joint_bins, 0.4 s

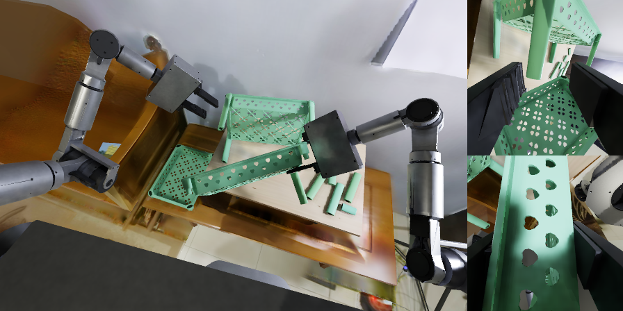R joints 140 -102 -65 -78 37 109 74, 479 -47 483, -10 71 -70, -80 -48 -37, 47. L joints 42 86 -98 -93 -49 97 -57, 589 218 522, 19 -68 -71, 25 -67 70, 47. Base. Head 14 57. Camera 129 14 1003, 53 15 -83, 24 -97 -2

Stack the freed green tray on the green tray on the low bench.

141 134 95 121 139 125 114 142 116 120 114 137 100 154 106 164 128 128 128 128 128
